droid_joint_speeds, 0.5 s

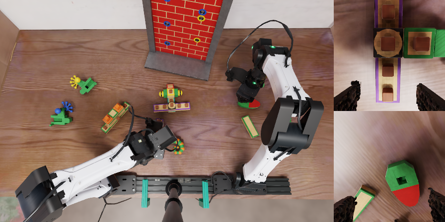R joints -6 111 89 -70 -1 -64, 352 -289 99, -5 1 -100, 84 -54 -4, 70. L joints -59 70 40 -50 -9 -46, 144 82 74, 25 -5 -97, -20 -98 0, 52. Camera 0 21 873, 34 1 -94, 0 -100 -1

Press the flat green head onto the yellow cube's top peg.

[-0.27, 0.05, -0.08, 0.14, 0.00, -0.69, 0.24, 0.00, 0.00, 0.00, 0.00, 0.00, 0.00, 0.43]
